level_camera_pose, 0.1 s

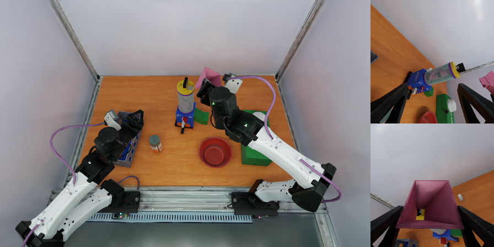R 95 560 487, -8 23 97, 86 52 -6, 72. L -201 666 421, 30 20 93, 56 -83 0, 70. Camera 966, -1 86 51, 100 1 0
R524640372492523597586552494072 L450667355530520593556417500070

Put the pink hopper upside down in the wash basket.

R523646368465522591560580504065 L470657352558514580526403498070
